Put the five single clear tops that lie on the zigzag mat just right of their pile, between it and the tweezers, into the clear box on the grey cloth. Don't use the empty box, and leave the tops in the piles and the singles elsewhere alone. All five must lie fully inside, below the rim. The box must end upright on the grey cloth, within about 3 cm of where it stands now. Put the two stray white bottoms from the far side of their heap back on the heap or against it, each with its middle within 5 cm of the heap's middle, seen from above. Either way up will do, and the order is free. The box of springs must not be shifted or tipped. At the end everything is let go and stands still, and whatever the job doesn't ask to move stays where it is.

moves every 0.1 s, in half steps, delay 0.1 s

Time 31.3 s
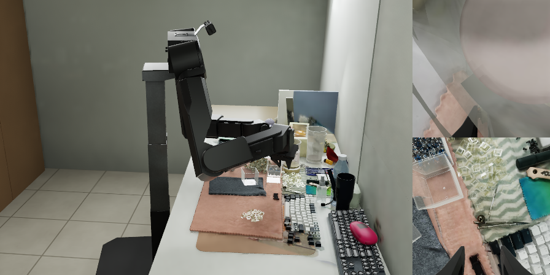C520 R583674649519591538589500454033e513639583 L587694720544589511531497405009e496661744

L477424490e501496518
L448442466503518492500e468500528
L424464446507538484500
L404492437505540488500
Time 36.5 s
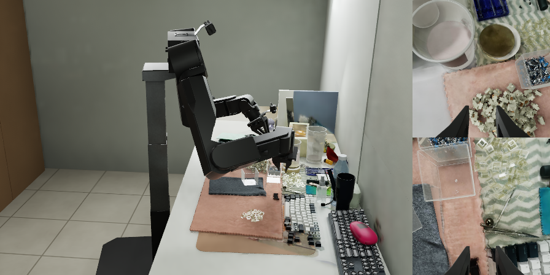C520 R582680653507593537598502479023e521637584 L576668715554582480466500406024e495653775

R522562530494494504500
R518558529
R511546541
R512534523
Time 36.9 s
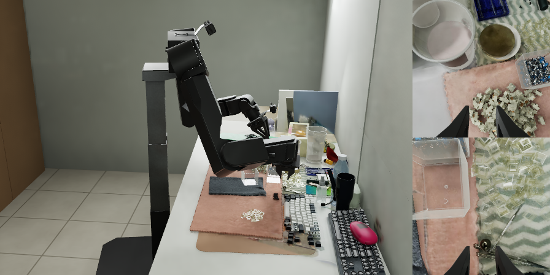C520 R584690656504594534598502481023e527637588 L576668715554582481466500406024e495653775

R511528513
R511514511
R509502511
R509496509
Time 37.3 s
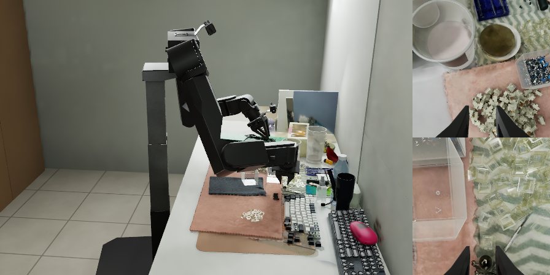C520 R585695657504594534598503481023e528638590 L576668715554582481466500406024e495653775

R509494509
R509494509
R509494509
R507494509
R506496504
R502498502
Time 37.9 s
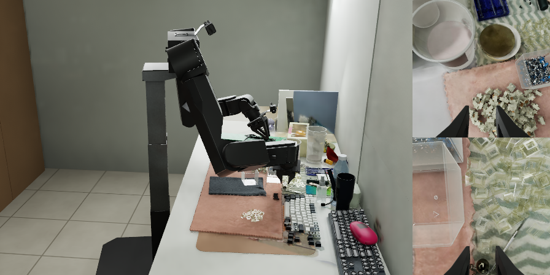C520 R586695658504594534598503481023e529638591 L576668715554582481466500406024e495653775

hold
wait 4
R502506502
R504512504
R502516504
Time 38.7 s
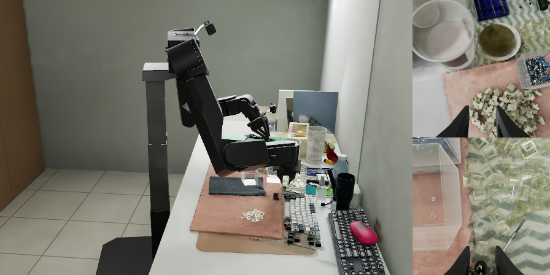C520 R586696659505594534598502481023e529638591 L576668715554582481466500406024e495653775

R502518502
R500510500
hold
hold
